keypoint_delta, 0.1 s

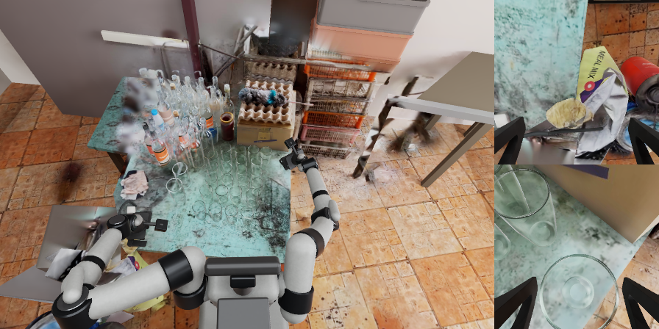R 214 1188 854, -39 71 59, 83 0 55, 74. L -395 1094 411, 1 100 1, 1 1 -100, 89. Camera 1291, 1 83 56, 100 -1 0

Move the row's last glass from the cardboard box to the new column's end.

R500508499503500503496500498 L500500500
